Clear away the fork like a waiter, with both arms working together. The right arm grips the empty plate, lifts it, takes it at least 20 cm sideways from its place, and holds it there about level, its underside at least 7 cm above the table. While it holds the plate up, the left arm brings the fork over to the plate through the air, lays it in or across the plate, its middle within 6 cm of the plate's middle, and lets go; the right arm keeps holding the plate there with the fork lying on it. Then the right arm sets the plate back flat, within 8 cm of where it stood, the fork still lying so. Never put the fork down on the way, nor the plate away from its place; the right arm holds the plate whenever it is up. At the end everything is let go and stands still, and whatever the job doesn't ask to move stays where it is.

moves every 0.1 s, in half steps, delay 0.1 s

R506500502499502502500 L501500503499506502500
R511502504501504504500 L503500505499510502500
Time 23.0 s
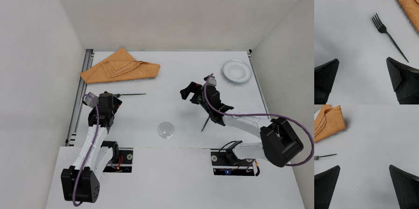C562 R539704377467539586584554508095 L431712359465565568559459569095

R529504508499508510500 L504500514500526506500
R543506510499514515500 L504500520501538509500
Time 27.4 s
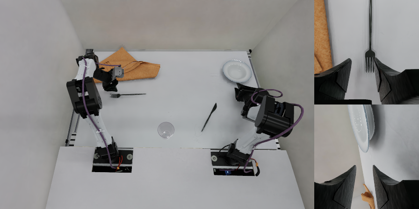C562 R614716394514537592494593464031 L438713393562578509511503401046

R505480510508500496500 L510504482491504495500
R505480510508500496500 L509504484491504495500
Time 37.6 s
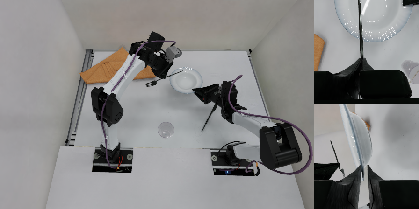C562 R546699378449536578518593468011 L509681387555580524549492413005

R499462497515498505491 L584474545519464500495
R497462497515498505491 L578476545519466500495
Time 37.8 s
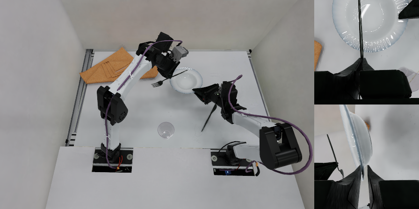C562 R546699378449537578518593468011 L517681388553580527554493416005

R497462497515498505491 L553478539516470501495
R499462497515498505491 L540478539516472501495
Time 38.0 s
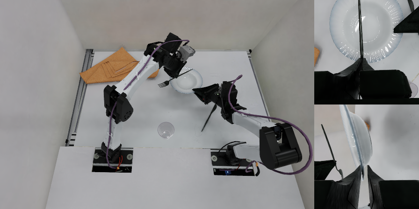C562 R546699378449537578518593468011 L524681388552580530557494418005

R497462497515498505491 L529478535515474501495
R497462497515498505491 L527478532515476501495
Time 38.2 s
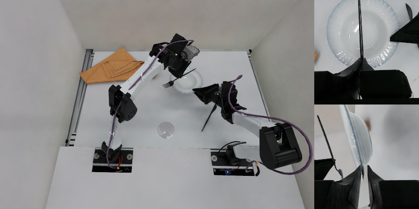C562 R546699378449537578518593468011 L528681389551580533560494421005

R497462497515498505491 L523480531515480501495
R497462497515498505491 L521480526512482502495
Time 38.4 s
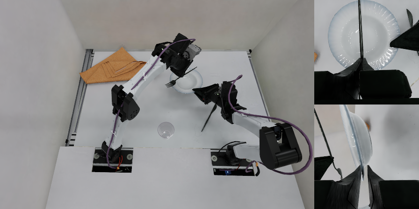C562 R546699378450537578518593468011 L531681390550579535563495423005

R497462497515496505491 L515480524512484502495
R497464497515496505491 L506478525514486503495
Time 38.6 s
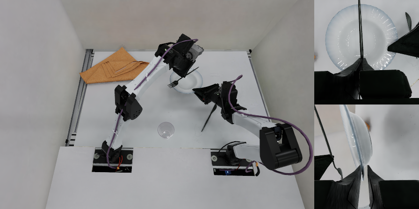C562 R546698378450536578518593469011 L533682390549580536565494424005

R496470499513496504491 L501480522514486503495
R496472499511496504491 L503480522514486503495
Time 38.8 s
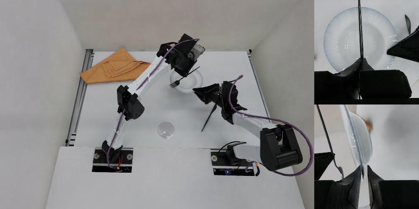C562 R546698378449535579518594469011 L534682391548580536566495425005

R496472499511498504491 L509478524515486501495
R496472499511498506491 L513478525515488501495
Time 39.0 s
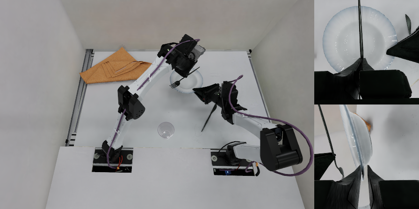C562 R546698378449535579518594469011 L535682390547580537567495426005

R496472499511496504491 L504480525513488500495
R496472499511498504491 L497480522513490500495
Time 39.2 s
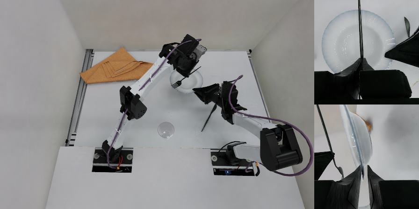C562 R546698378449535579518594469011 L537682391547580537567495426005

R496472499511498504491 L491478522513490500495
R498472499511498504491 L491476522515490501495
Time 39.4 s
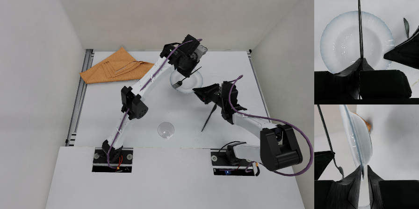C562 R546698378449535579518594469011 L537683391547580537567494426005

R498472499511498504491 L491474522515490501495
R498472499511498504491 L490474524515490501495
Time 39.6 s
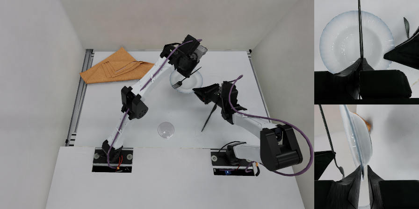C562 R546698378449535579518594469011 L537683390547580537568494427005

R498472499511498504491 L491472522515492501495
R498472499511498504491 L492472523515492501495
R498474499511498504491 L492472523515492499495
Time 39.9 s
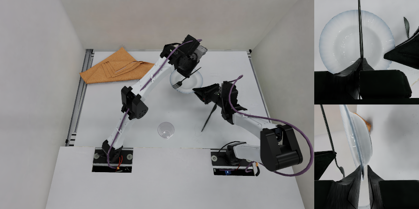C562 R546697377449535579518594470011 L537683390547581537568494427005

R497480501509498505491 L494472525517492499495
R497486501507498504491 L494476525515492501495
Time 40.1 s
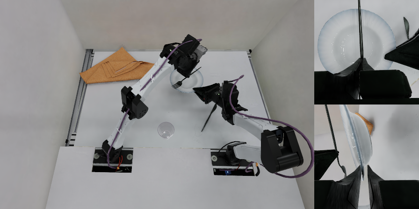C562 R546695377449533580517594472011 L537683390546581536568494427005

R497492501505498504491 L494470525517492499495
R497492501 L496468526518492497495
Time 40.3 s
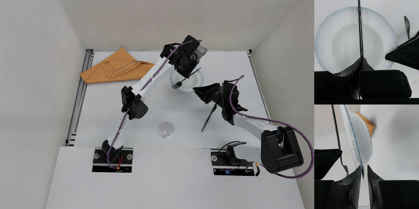C562 R546695377449532580517595473011 L537683390546581536568494427005

R497492501 L494474525517492499495
R497492501 L494472525517492499495
